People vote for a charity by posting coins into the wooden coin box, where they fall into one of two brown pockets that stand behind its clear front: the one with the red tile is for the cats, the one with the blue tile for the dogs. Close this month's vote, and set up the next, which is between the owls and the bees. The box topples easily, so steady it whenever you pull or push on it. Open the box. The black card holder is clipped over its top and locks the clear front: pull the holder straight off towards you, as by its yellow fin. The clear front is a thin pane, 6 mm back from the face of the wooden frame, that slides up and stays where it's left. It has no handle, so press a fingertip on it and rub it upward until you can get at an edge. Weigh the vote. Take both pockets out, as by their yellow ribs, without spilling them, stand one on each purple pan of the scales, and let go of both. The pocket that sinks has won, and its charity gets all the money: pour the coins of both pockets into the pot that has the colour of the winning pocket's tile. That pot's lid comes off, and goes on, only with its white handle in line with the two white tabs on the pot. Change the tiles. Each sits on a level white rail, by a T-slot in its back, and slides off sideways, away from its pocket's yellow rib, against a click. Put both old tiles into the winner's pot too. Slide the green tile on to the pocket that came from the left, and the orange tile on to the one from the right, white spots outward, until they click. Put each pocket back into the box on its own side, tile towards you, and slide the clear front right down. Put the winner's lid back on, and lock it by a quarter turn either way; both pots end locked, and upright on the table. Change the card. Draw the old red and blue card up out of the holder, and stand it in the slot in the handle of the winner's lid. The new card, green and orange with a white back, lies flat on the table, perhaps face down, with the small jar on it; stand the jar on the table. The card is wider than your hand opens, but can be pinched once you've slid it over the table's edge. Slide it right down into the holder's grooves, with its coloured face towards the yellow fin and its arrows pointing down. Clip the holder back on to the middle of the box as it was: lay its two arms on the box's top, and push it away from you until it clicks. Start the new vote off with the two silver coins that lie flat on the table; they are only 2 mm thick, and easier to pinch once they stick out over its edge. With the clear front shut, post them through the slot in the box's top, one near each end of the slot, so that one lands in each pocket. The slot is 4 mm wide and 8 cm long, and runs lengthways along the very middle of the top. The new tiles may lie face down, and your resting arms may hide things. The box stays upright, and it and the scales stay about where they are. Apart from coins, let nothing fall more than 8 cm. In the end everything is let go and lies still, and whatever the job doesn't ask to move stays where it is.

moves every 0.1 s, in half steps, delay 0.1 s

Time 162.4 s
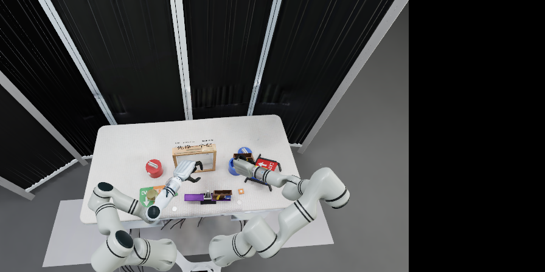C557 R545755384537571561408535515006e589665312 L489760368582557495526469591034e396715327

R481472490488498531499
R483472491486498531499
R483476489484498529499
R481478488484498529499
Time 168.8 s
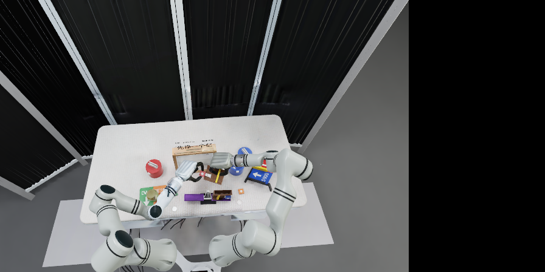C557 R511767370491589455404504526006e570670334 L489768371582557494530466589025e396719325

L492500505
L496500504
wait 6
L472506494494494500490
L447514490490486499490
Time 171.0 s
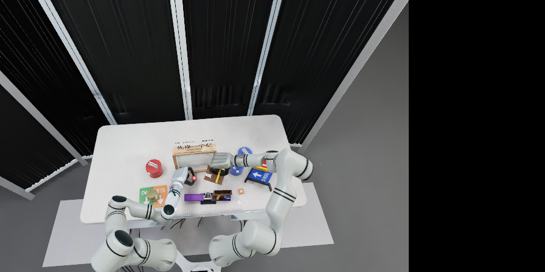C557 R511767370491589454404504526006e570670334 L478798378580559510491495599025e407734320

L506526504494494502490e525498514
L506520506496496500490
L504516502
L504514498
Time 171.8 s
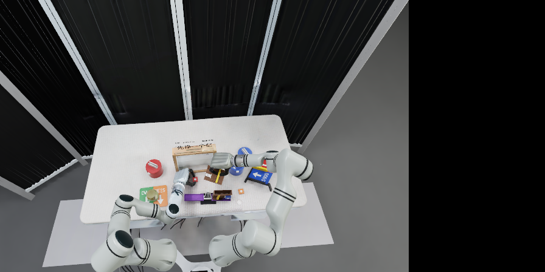C557 R511767370491589454404504526006e570670334 L479805379580559511487499599025e412735321

L500506500
L502502498
L502502496
L502502496
L502502496
L502502496
L502502496
L502502496
L502502498
L502502498
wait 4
L502502498498500500518
L500502498498500500518
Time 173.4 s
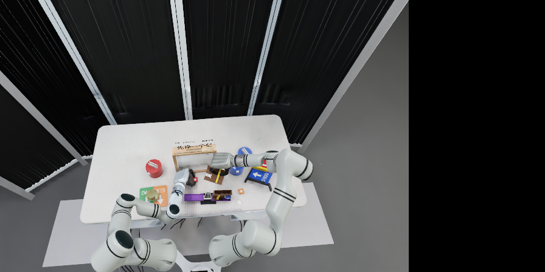C557 R511767370491589454404504526006e570670334 L479805379579560511487499599025e413735322

L500502498500500500514
L500498502502498500505
L498496504
L498496506
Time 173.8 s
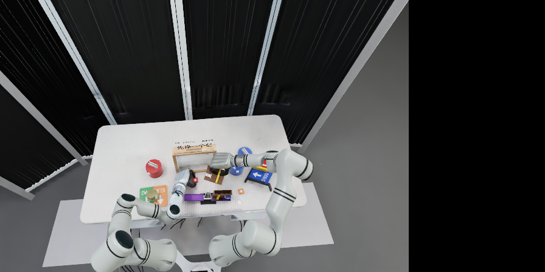C557 R511767370491589454404504526006e570670334 L480806378579560511487500599032e413735322

L498496506
L494468504502500500500
L490442501502502500500
L465450491504510502500
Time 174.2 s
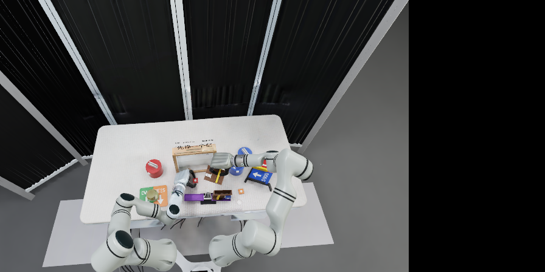C557 R511767370491589454404504526006e570670334 L479801377580560509488500599032e409732322

L442476477504518504500
L432490473504520504500
L434490473504522504500
L434490469506524506500
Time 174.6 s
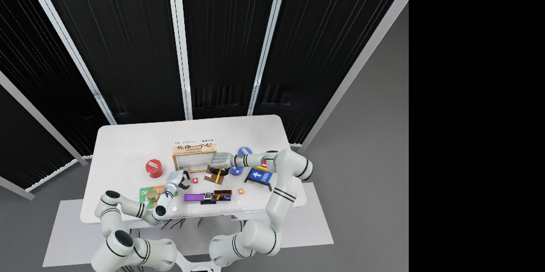C557 R511767370491589454404504526006e570670334 L469798371579561498503499600032e396724321

L438492471506520506500
L448494476504522504500
L457494481504522504500
L461494487506520506500
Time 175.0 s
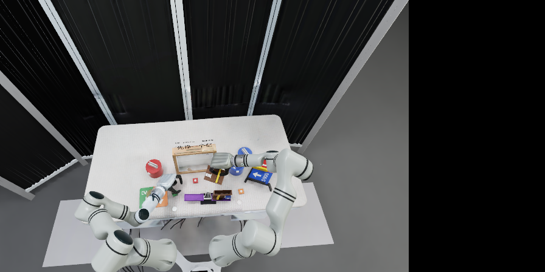C557 R511767370491589454404504526006e570670334 L459797365576564487519497598032e386716318

L473496492504514504500
L476496494504518504500
L480496494504524504500
L480498496506522506500
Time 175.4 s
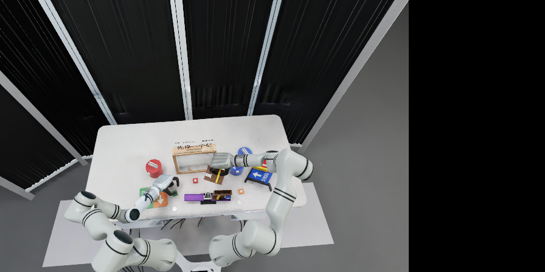C557 R511767370491589454404504526006e570670334 L455797362573565477533497594032e381710316

L486500497506526506500
L494498500506534506500
L492500501507538511500
L494500502509538509500e509478515
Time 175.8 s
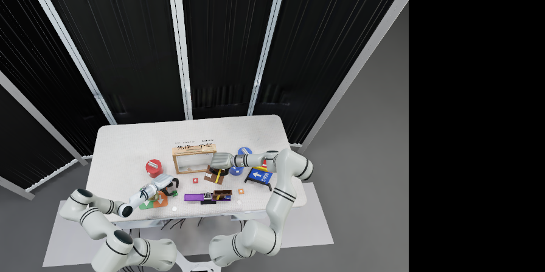C557 R511767370491589454404504526006e570670334 L454797361564568464552497585032e381705318

L494500500507538509500e514480521
L496500500507538509500
L496500502509538509500
L498500500509540509500
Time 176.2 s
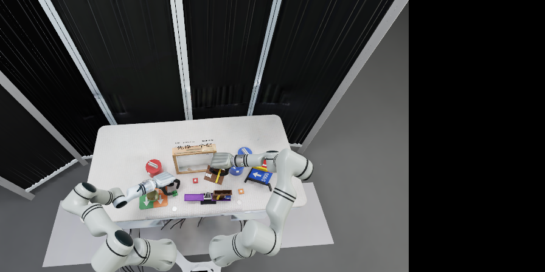C557 R511767370491589454404504526006e570670334 L453798361550572451572497570032e386702323

L500500496508540507500
L500498496506540506500
L500500494506538506500
L502500496506538506500
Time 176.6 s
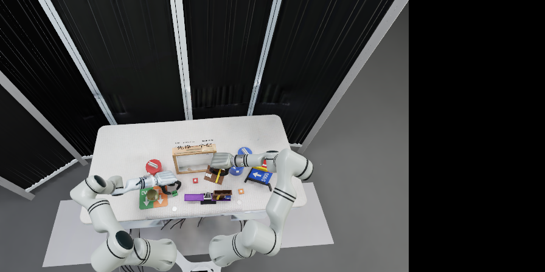C557 R511767370491589454404504526006e570670334 L452798360532575443587499548032e393700328

L502500494504524502500
L502498496502510500500
L500500496
hold
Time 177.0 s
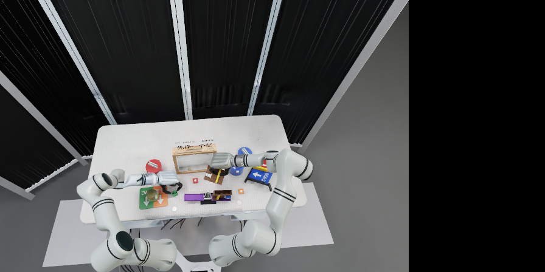C557 R511767370491589454404504526006e570670334 L452798360526576441592500540032e396701331

hold
hold
hold
hold
hold
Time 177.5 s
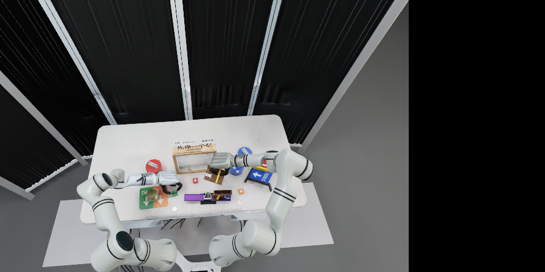C557 R511767370491589454404504526006e570670334 L452798359525576441592500539032e397702331

hold
L500510500
L500520500
L502524496500502500500
L500522496
L500518496
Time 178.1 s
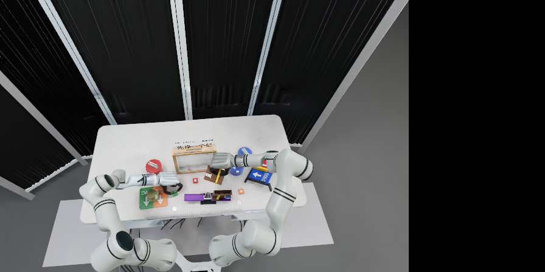C557 R511767370491589454404504526006e570670334 L453802360525577441592499538032e397705331

L498514496
L498514496
L498516498
L500516496
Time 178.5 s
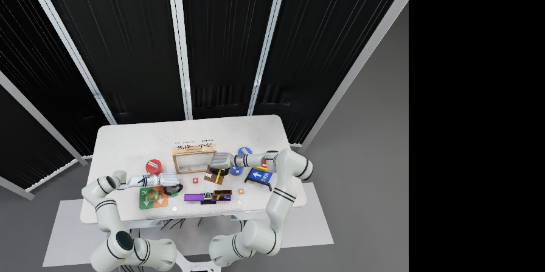C557 R511767370491589454404504526006e570670334 L453805360525577441592500538033e398708330

L500510496
L498504496
L498502498500500502465
L498502498500500502465
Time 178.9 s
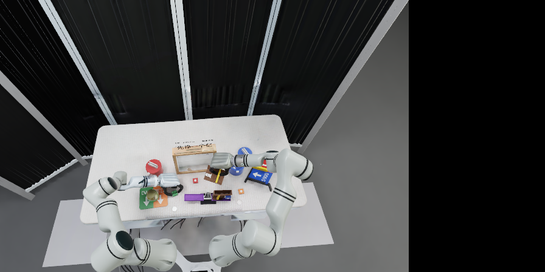C557 R511767370491589454404504526006e570670334 L453806359525577441593500538026e398709330

L498500500500500500479
L498500500500500500479
L498502498500500500479
L498502498
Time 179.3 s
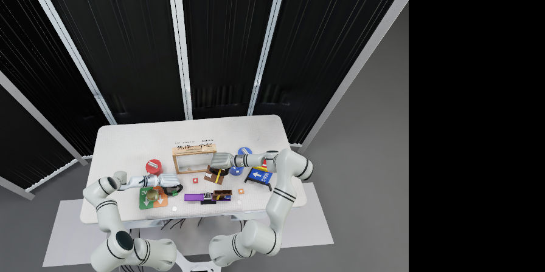C557 R511767370491589454404504526006e570670334 L453806360524577441593500538026e397707330

hold
hold
L498502498
L498502498
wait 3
L498486502500490500490
L494470506500482500490
L489472517500470500490
L486484525500462500490
L486492519498460500490
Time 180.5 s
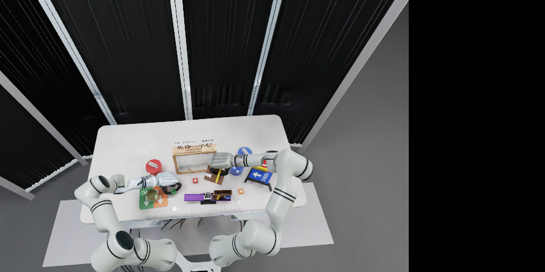C557 R511767370491589454404504526006e570670334 L451802361534577447584500554026e392703327

L490492519498460500490
L495494516498458498490
L497496512498458498490
L500498506496458498490
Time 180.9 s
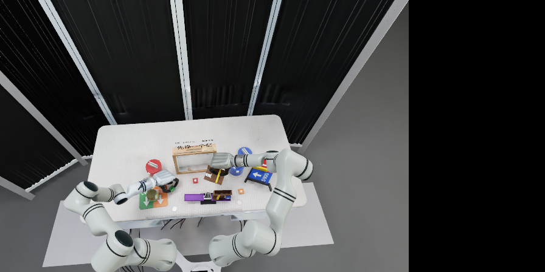C557 R511767370491589454404504526006e570670334 L449801365547579459566499575026e384704320

L503496508494458496490
L506498506494456494490
L508498507496458494490
L510500507496458494490
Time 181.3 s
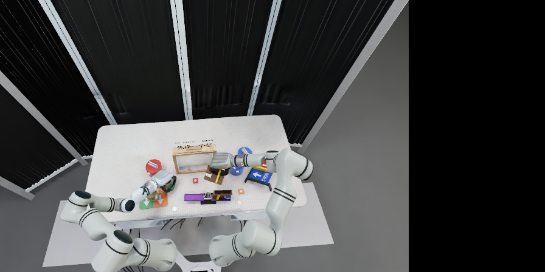C557 R511767370491589454404504526006e570670334 L449801367557578474542499591026e381709315

L510502507496460496490
L514504505498460496490
L515504507498460498490
L519506508498462498490
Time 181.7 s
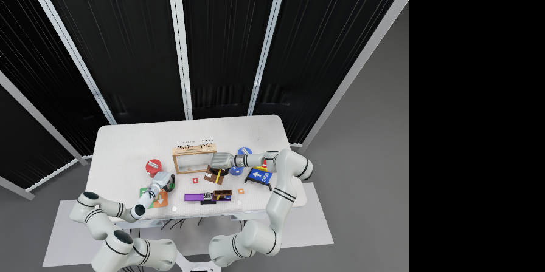C557 R511767370491589454404504526006e570670334 L450802369563577491514500599026e386717317

L519506508500466498490
L514506503500478498490
L508508501500492498490
L502512502
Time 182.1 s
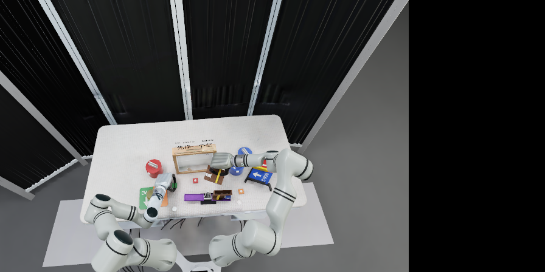C557 R511767370491589454404504526006e570670334 L452803370564577502498499600026e392725318

L502514500
L502514498
L502510498
L500504498
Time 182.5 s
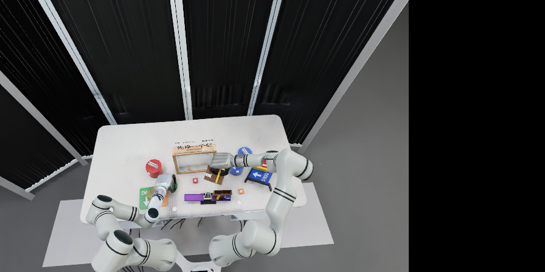C557 R511767370491589454404504526006e570670334 L452806370564577502498499600026e393726317

hold
hold
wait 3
L502500500498500500517
L502500500498500500517
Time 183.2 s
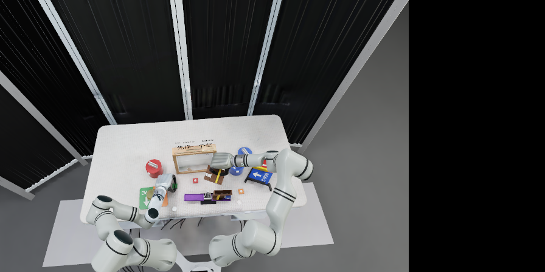C557 R511767370491589454404504526006e570670334 L452806370564577502498499600026e393726317

L502500500500500500513
L500498502500500500505
L500498502
hold
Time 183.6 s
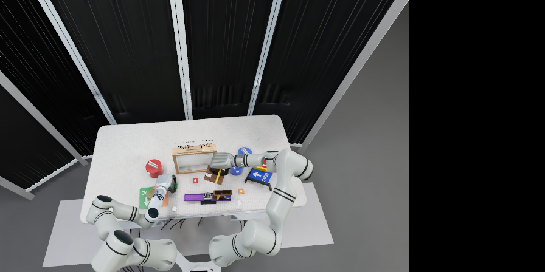C557 R511767370491589454404504526006e570670334 L452806370564577501498500600032e392726318

hold
L502478500504504504500
L502456500506508506500
L502462500509518509500
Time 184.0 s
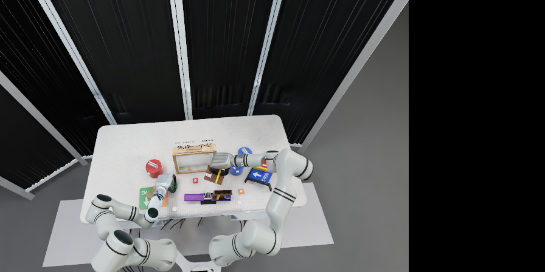C557 R511767370491589454404504526006e570670334 L453802369563578500501499600032e392724318

L498476500515526515500
L498486496517530517500
L502486496517530515500
L500488498515530517500
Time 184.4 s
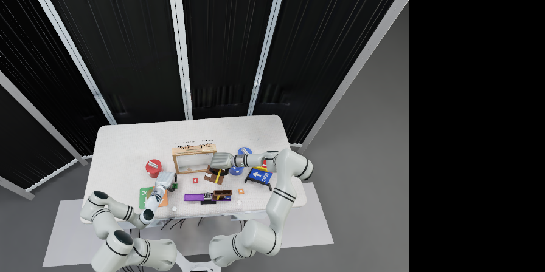C557 R511767370491589454404504526006e570670334 L453798369554584498521489597032e390719320

L498490500515530517500
L498492500517530517500e488484499
L498496500517530517500e490488497
L498498500517528517500
